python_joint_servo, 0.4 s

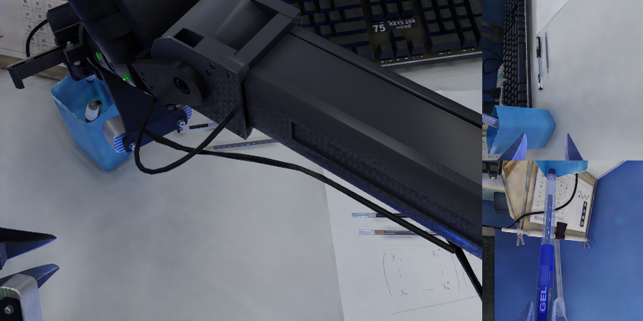R joints 50 128 126 -30 15 -167, 432 166 245, 69 48 -55, -53 85 9, 14. L joints 7 57 22 -9 46 101, 261 217 118, 58 -67 -47, -61 2 -79, 26. Camera -5 0 715, 52 5 -85, 1 -100 -6
right.servo_j([0.880, 2.228, 2.198, -0.524, 0.267, -2.907])
right.gripper.move(0.014)
left.servo_j([0.119, 0.986, 0.376, -0.161, 0.803, 1.759])
left.gripper.move(0.026)

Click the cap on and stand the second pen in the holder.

right.servo_j([0.850, 2.307, 2.137, -0.433, 0.202, -2.910])
right.gripper.move(0.000)
